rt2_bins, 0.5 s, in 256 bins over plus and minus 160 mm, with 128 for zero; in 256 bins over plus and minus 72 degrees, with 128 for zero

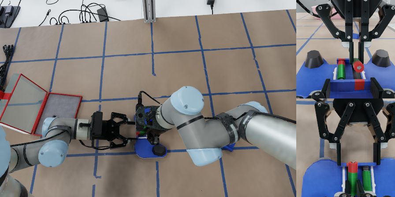R 377 31 73, 0 41 -91, 100 -1 0, 13. L 388 76 50, 0 -95 -31, -100 0 0, 62. Camera 171 -12 823, 42 4 -91, -3 -100 -6

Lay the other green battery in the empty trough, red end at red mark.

0 128 128 126 128 128 128 254 128 128 128 128 128 128 190
